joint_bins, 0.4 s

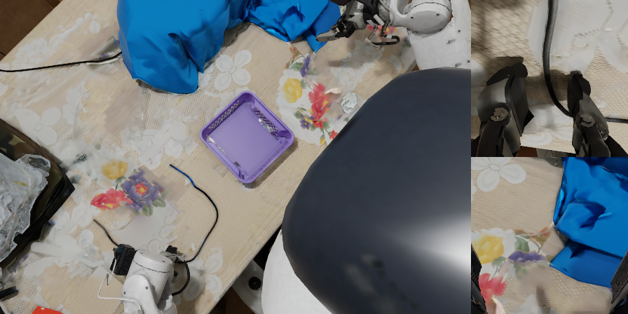R joints -106 -62 136 -112 -32 -44 65, 352 -451 172, 74 31 -60, 37 -93 -1, 120. L joints 87 -45 -64 -117 46 57 -83, 248 268 12, 0 0 -100, 38 -93 0, 34. Camera 204 54 962, 10 -12 -99, -76 -65 0

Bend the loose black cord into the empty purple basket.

128 128 128 128 128 128 128 255 131 126 125 129 127 125 130 0
